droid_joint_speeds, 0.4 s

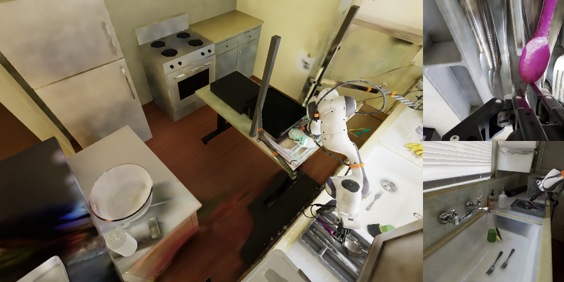R joints -88 40 42 -103 -21 158 -32, 514 -557 256, 45 -17 -88, 18 98 -10, 14. Camera 283 -1214 1348, -49 39 -78, 63 78 0

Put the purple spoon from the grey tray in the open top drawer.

[-0.17, -0.12, 0.10, -0.13, 0.06, -0.15, -0.02, 0.84]
